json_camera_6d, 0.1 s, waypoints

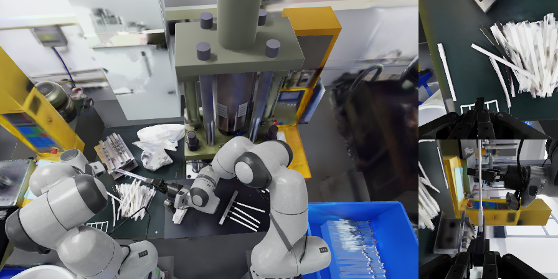R -290 204 1222, -93 -28 23, -4 -55 -84, 16. L -549 282 1239, -2 64 77, 99 10 -5, 0. Camera 1327, -2 -53 -85
{"right": {"position": [-0.290, 0.204, 1.222], "rotation": [-0.363, 0.789, -0.496, -0.040, -0.545, -0.837], "gripper": 0.016}, "left": {"position": [-0.549, 0.282, 1.239], "rotation": [0.105, -0.760, 0.641, 0.994, 0.097, -0.049], "gripper": 0.000}}

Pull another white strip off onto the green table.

{"right": {"position": [-0.292, 0.203, 1.223], "rotation": [-0.372, 0.787, -0.493, -0.040, -0.544, -0.838], "gripper": 0.000}, "left": {"position": [-0.546, 0.283, 1.236], "rotation": [0.099, -0.758, 0.645, 0.995, 0.093, -0.044], "gripper": 0.000}}
